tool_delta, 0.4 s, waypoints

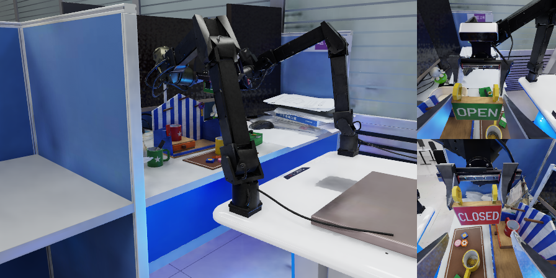R 42 127 1256, -74 27 -61, -64 0 77, 88. L 7 100 1222, 75 14 65, 65 2 -76, 71. Camera 365, 0 25 97, 100 0 0

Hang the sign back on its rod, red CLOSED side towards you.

R507492531504498497500 L500501500499501500487
